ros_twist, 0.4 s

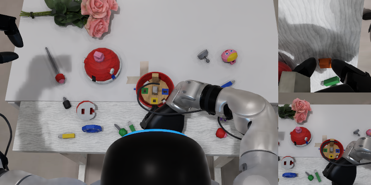R 201 -5 12, 14 25 -96, -97 23 -9, 26, tips -9 60 127, -13 94 124, -48 36 55. L 301 274 308, -4 -61 -79, 89 -38 24, 12, tips 16 76 122, 16 93 127, 51 47 52. Camera -1 2 845, 35 5 -93, -1 -100 -6

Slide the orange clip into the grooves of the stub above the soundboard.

right_twist: {linear: {x: 0.000, y: 0.000, z: 0.000}, angular: {x: 0.00, y: 0.00, z: 0.01}}
right_gripper: {position: 0.017}
right_thumb: {thumb_x: 0.001, thumb_y: 0.003, thumb_z: -0.001}
right_index: {index_x: 0.000, index_y: 0.000, index_z: 0.000}
right_middle: {middle_x: 0.000, middle_y: 0.000, middle_z: 0.000}
left_twist: {linear: {x: 0.000, y: 0.000, z: 0.000}, angular: {x: 0.00, y: 0.00, z: 0.00}}
left_gripper: {position: 0.015}
left_thumb: {thumb_x: 0.000, thumb_y: 0.000, thumb_z: 0.000}
left_index: {index_x: 0.000, index_y: 0.000, index_z: 0.000}
left_middle: {middle_x: 0.000, middle_y: 0.000, middle_z: 0.000}
